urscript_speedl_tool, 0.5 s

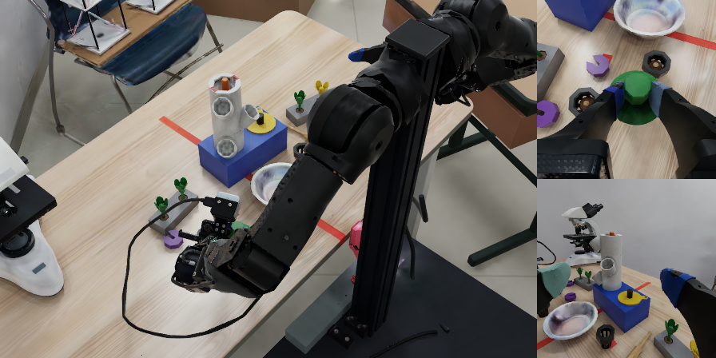R 175 897 1096, -97 -24 -5, -5 -1 100, 90. L -58 1038 802, 29 52 80, 94 -1 -33, 24. Camera 1126, 0 74 67, 100 0 0

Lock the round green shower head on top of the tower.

speedl(in_tool([0.000, 0.000, 0.000, 0.00, 0.00, 0.00]), a=5) # right
rq_move(26) # right
speedl(in_tool([0.217, -0.057, 0.001, 0.47, -0.01, -0.28]), a=5) # left
rq_move(255) # left
